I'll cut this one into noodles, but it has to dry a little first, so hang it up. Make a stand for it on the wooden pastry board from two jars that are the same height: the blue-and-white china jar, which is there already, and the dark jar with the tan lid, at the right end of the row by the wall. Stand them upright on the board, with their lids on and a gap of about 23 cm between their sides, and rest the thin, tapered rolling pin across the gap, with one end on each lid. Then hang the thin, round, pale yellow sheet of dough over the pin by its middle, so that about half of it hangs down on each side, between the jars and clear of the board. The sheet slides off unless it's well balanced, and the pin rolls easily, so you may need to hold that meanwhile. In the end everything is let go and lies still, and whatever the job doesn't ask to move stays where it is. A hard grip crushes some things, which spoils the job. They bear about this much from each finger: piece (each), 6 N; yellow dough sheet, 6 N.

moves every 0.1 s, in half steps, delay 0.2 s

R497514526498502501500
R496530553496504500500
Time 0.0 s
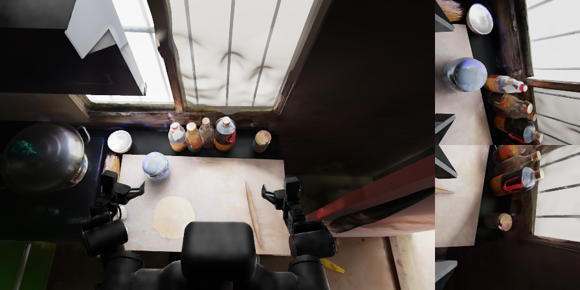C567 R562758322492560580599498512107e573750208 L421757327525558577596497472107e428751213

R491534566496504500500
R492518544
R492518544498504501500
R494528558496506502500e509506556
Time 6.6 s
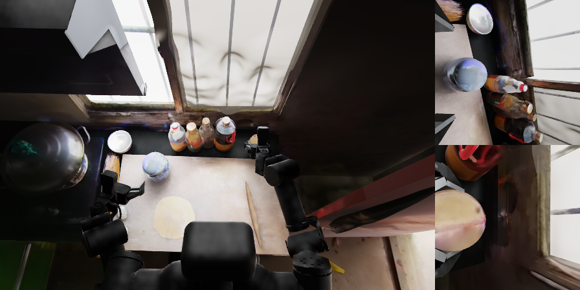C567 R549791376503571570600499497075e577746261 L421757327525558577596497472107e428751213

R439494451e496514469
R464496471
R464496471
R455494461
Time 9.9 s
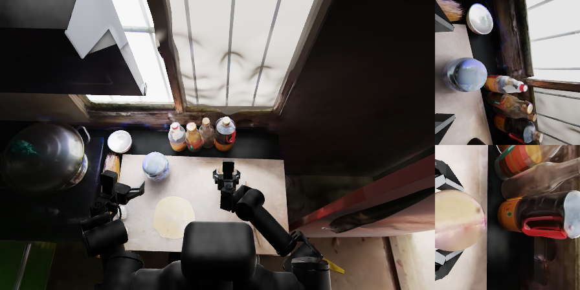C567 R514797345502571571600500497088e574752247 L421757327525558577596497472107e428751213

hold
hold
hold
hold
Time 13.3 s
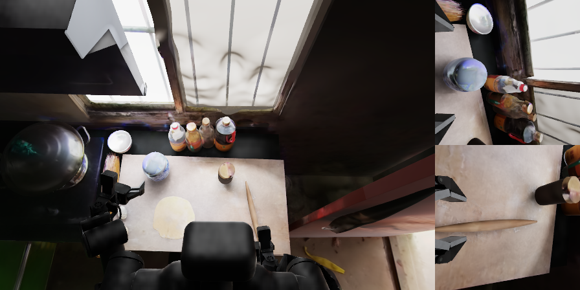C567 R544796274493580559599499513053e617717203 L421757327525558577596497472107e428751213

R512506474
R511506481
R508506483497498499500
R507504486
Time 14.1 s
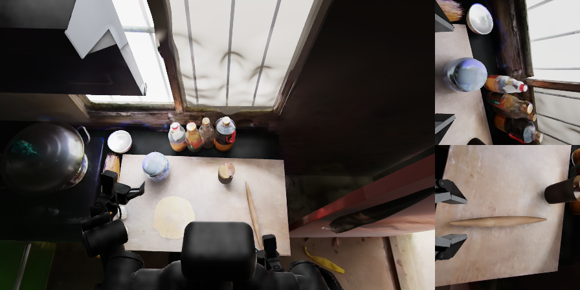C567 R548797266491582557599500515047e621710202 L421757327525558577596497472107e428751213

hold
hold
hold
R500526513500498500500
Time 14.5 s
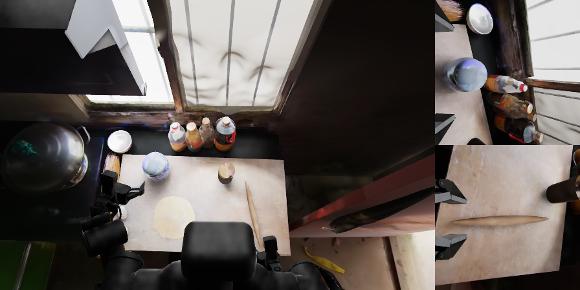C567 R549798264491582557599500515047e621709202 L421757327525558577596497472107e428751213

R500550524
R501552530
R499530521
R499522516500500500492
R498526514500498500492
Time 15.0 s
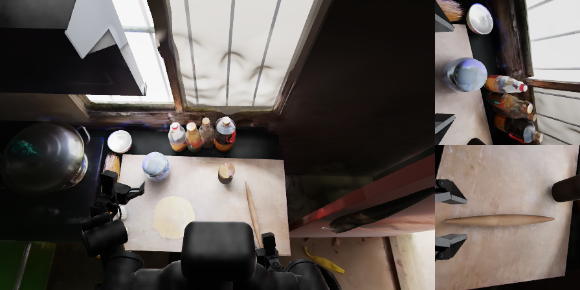C567 R549806268491582557599500516047e618714201 L421757327525558577596497472107e428751213

R498526514500500500494
R497522512
R498516510
R500514509
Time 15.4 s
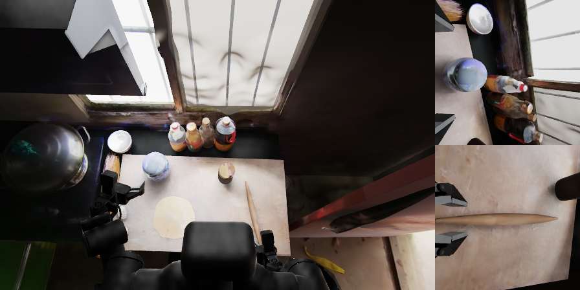C567 R549811271491582557599500516039e616718201 L421757327525558577596497472107e428751213

R499512507
R497512508
R497512508
R498510505
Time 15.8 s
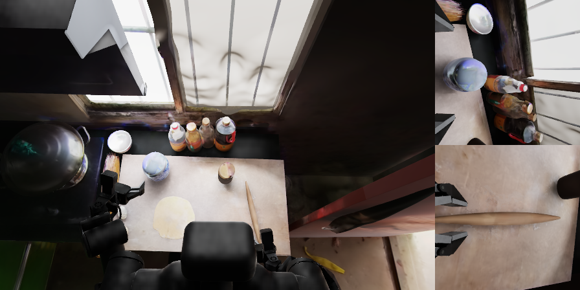C567 R549813272491582557599500516039e614720201 L421757327525558577596497472107e428751213

R497506504500498500461
R496502502500498500461
R498500501500500500474
R497500499500500500483
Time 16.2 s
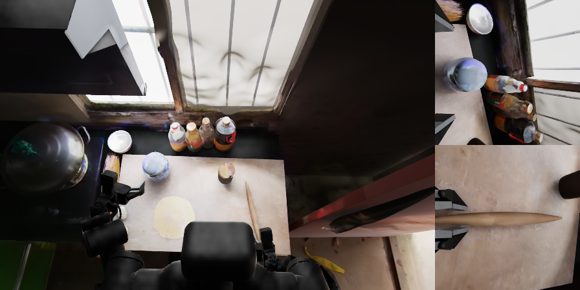C567 R549815273491582557599500516027e614722201 L421757327525558577596497472107e428751213

R497500499500500500483
R500500500500500500483
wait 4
R498454505
R497408512
R492382521
R492384521
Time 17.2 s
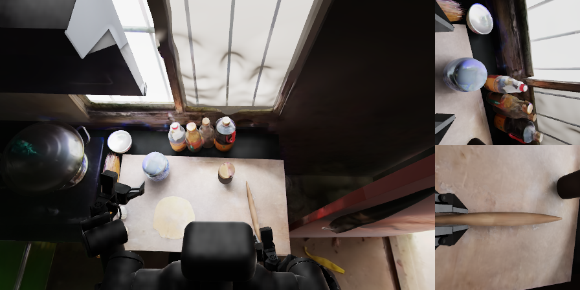C567 R549810274491582556599500516018e616720202 L421757327525558577596497472107e428751213

R484388532502490499490
R478390543503484501490e528476544
R474390558504480500490e518492553
R473394566506480499490
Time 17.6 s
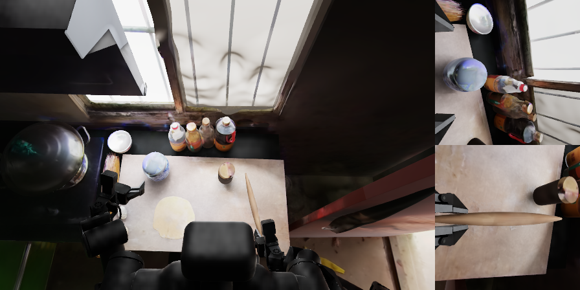C567 R547788278489583554598500520018e623712209 L421757327525558577596497472107e428751213

R484432552509488500490
R497470530509496500490
R498494505
R499496503
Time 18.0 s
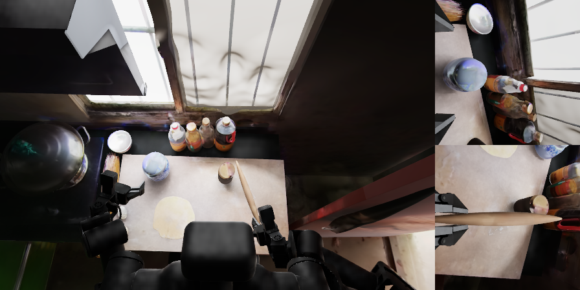C567 R543773287484582555596499530018e625712218 L421757327525558577596497472107e428751213

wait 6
R499500503e498502501
R495500509501498502490e498506501
R491502518504496505490e496510500
R489504527507496506490e494514501
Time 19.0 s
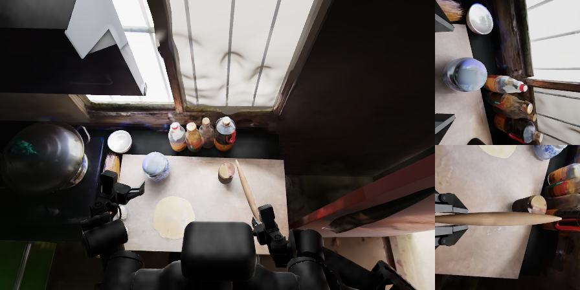C567 R542772287483582555595500530018e625712219 L421757327525558577596497472107e428751213

R488506535510494506490e490520502
R483506543512492507490e488524503
R481508549512490507490e486530507
R477506555512488507490e483534510
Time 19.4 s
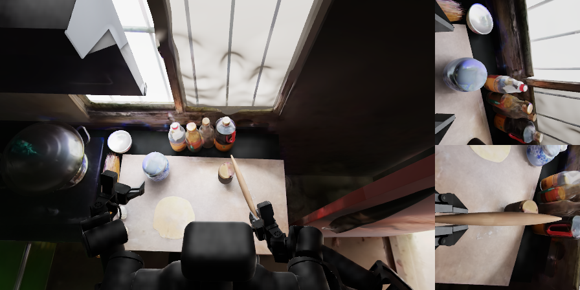C567 R540772293476577559594502535018e624715219 L421757327525558577596497472107e428751213

R475506560515488508490e480536514
R473504564515484508490e478538515
R469506561514482507490e475540518
R468504564514480507490e474542524
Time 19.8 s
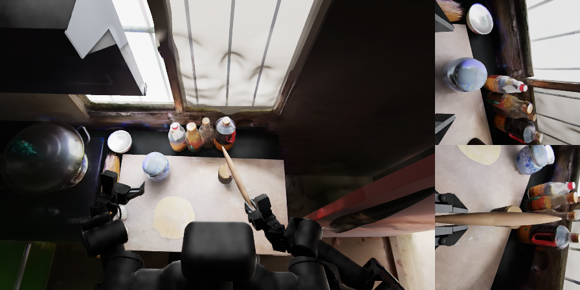C567 R534773304466569563590504544018e620721221 L421757327525558577596497472107e428751213

R465506561513478505490e471542527
R465506561512478503490e467542533
R461506558510474502490e465540539
R460508556509472500490e465538543
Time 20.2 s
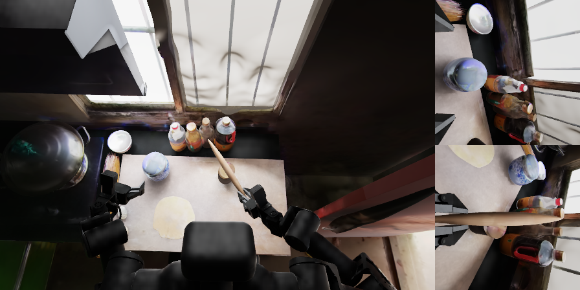C567 R527775316453562563581502559018e615729225 L421757327525558577596497472107e428751213

R462508555508474498490e462536547
R459508550505472497490e459534550
R460506546503472496490e458530555
R461506545501472493490e457526560
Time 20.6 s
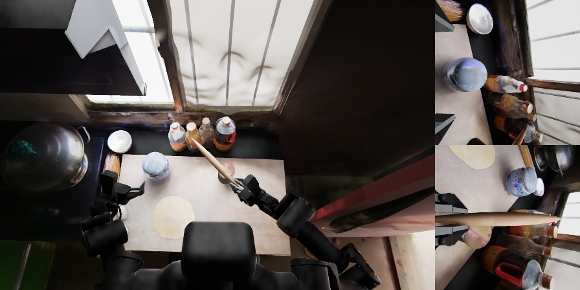C567 R520777326441559555567498574018e608736234 L421757327525558577596497472107e428751213

R462506542500472491490e456522563
R462502538500474491490e456516563
R463500535498474490490e456512563
R466498531495474489490e455508563
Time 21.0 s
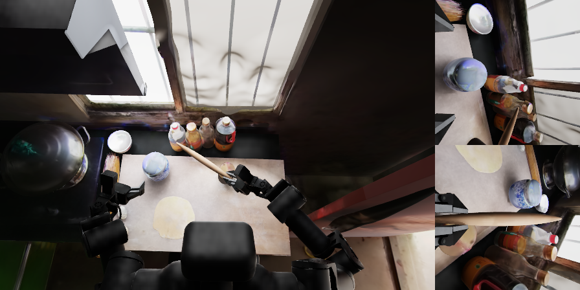C567 R512779333434562542550495587018e600741244 L421757327525558577596497472107e428751213

R470494530494478487490e456504561
R473492526496480486490e459500559
R474488524494480487490e460496556
R479486521494482487490e463492553
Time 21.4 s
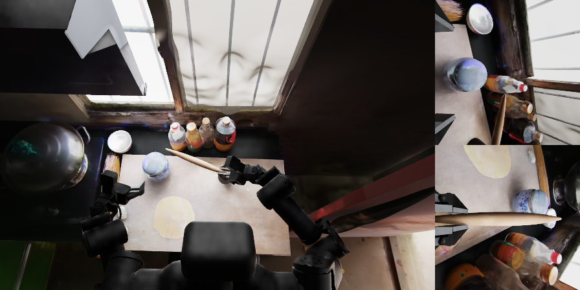C567 R507779338434570527533495594018e591743256 L421757327525558577596497472107e428751213

R481484520495484489490e465490547
R484484517495486489490e468490544
R484484514495488489490e469488541
R485482511495490489490e472488535
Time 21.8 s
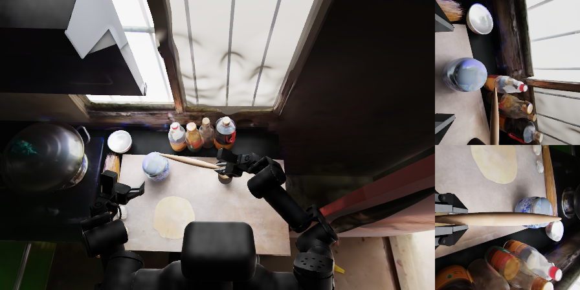C567 R503777341437576516520497598018e584742266 L421757327525558577596497472107e428751213

R489484510496494491490e476490529
R491486509497496495490e482490522
R494490505498496496490e488492517
R495494504e492494511
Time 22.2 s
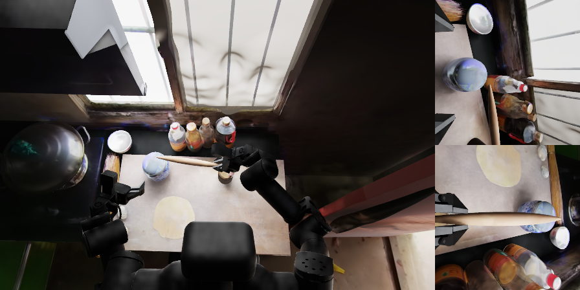C567 R501774343442581509514499599018e579740272 L421757327525558577596497472107e428751213

R496498502e494498507
hold
hold
hold
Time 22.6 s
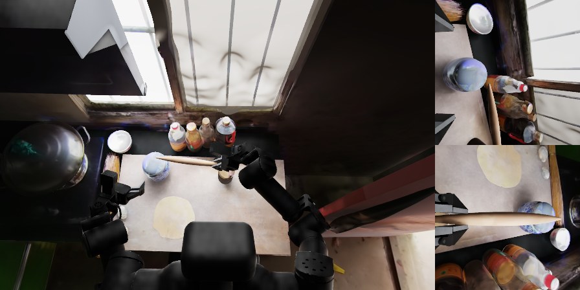C567 R501773344443582508513499599018e578739273 L421757327525558577596497472107e428751213

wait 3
R500522500
R500540500
R502546495
R500538496497498499490
R501530497
R499522498
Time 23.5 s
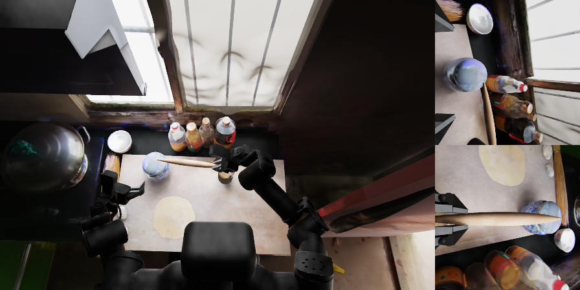C567 R501780344443582508512499599018e578740272 L421757327525558577596497472107e428751213

R498518496
R498516496
R498516496
R499516498
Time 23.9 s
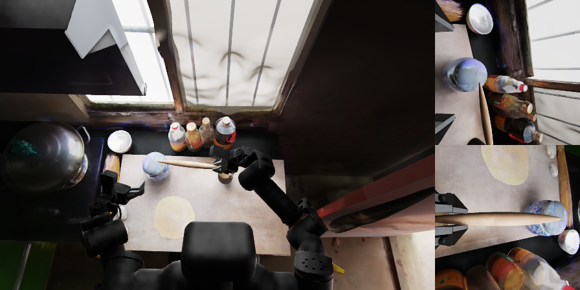C567 R501784344444582507512500599018e577741271 L421757327525558577596497472107e428751213

R499516498e507498501
R499512498e510496502
R504506500
hold
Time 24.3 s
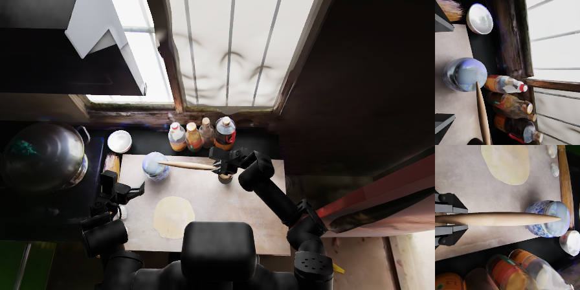C567 R500787343443582507512500599018e577741271 L421757327525558577596497472107e428751213

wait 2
L509518487496486491494
L519534474491472485494
L529542464490468478489
L532540465491468480492
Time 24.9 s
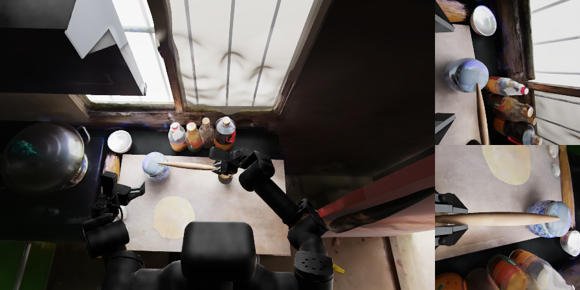C567 R501787343443582507511500599018e578741271 L421760325521559578597493479104e431752212

L521544459487466482488
L517544457487464482492
L515548453486462480489e486460423
L517556448483460479492e490456423
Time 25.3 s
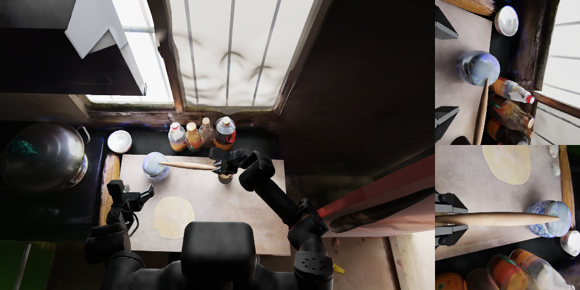C567 R501787343443582507511500599018e578741271 L428767320513561578598479501092e438749203

L516560446483462479489
L527554450485468478492
L531548452485468478489e500462449
L531546452484468481492e497464457
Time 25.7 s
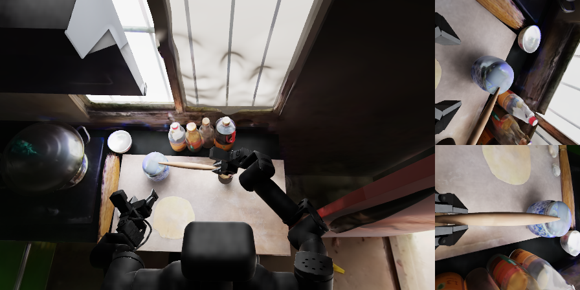C567 R501787343443582507511500599018e578741271 L430775312500566575590467529079e437742191

L529544453479472483490
L529538458476474482493
L525530464476474482491e498496496
L526532461476474482494e494496496
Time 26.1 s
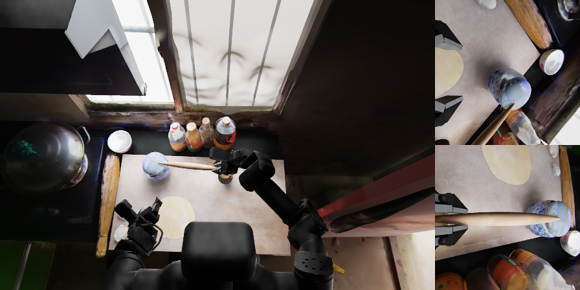C567 R501787343443582507511500599018e578741271 L435783303493575565576461553067e439737184

L526530461477474484491
L526530461476474482493
L526528461476472482490e501502502
L524526462477472484493e495502503
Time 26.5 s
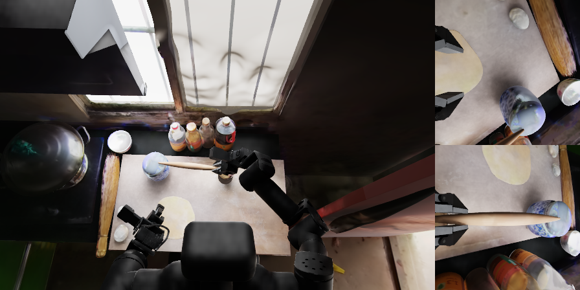C567 R501787343443582507511500599018e578741271 L439789295491586550558464573058e440737183

L528526460477474484491
L528526460476474482494
L518516478486484489500e483504506
L514514482488488493493e478504506
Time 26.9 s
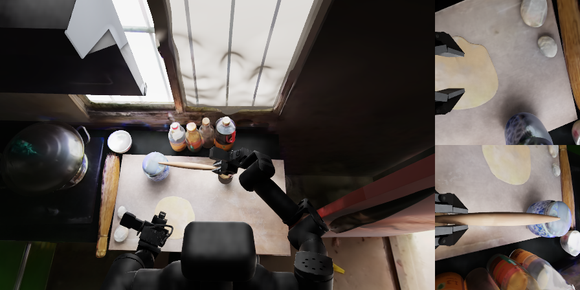C567 R501787343443582507511500599018e578741271 L443794287492594532538473589047e441737184

L515516475485486492494
L518516476486484489500
L512508488492490493500e480502505
L509506491493492494494e461504507
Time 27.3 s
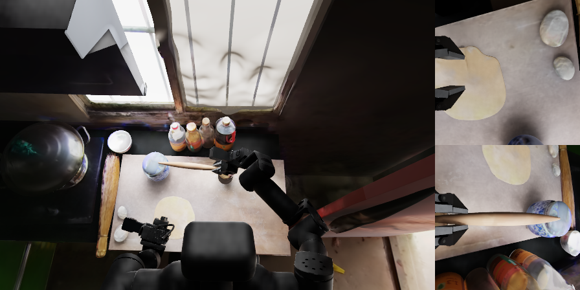C567 R501787343443582507511500599018e578741271 L446798282496597522526480595040e440738185

L507508488494494496494
L508510489494494496500
L507508488493494494500e473502508
L508506489493492494500e461504512
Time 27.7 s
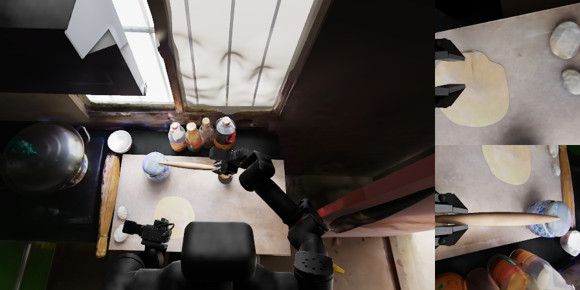C567 R501787343443582507511500599018e578741271 L448799279498599517518484597035e437738185

L505506491495496498500
L507506492495496498500
L506506493494496496500e470502512
L505504497e469502510
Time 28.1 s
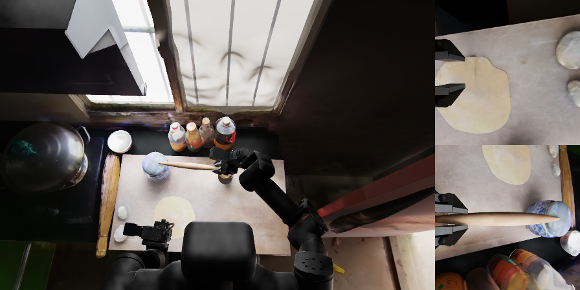C567 R501787343443582507511500599018e578741271 L449800277500599513513487598034e433739187

hold
hold
hold
hold
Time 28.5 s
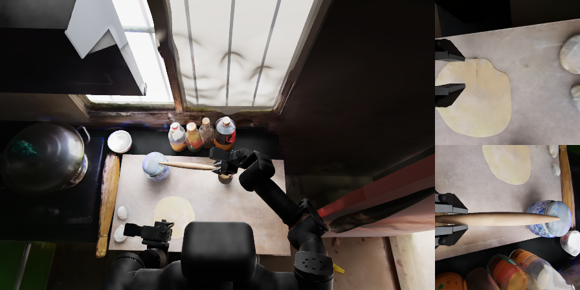C567 R501787343443582507511500599018e578741271 L449801277501599511512489599034e430739188

L506526490500498500493
L509544482500496500493
L513548476498496501495e484494499
L511538481e470498507
L507530488
L504518494
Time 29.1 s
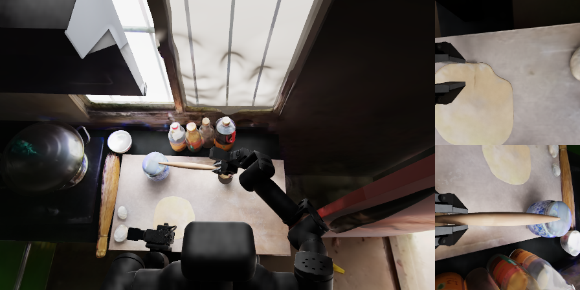C567 R501787343443582507511500599018e578741271 L451808274501599511509489599028e429738187

L503516496499498498500
L503516496e472502515
L503516496e465502519
L502512499
